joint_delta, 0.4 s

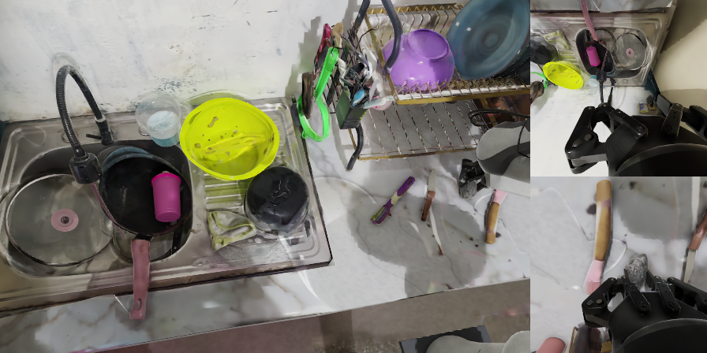R joints -22 18 -6 -144 1 162 -3, 403 -604 14, -1 -2 -100, 44 90 -2, 37. L joints 1 -64 9 -161 2 127 5, 350 434 400, 49 -3 -87, 1 100 -3, 87. Camera 127 58 794, 43 -14 -89, -17 -98 7

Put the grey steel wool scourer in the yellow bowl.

R504330482429481403498463 L500500500500500500500501
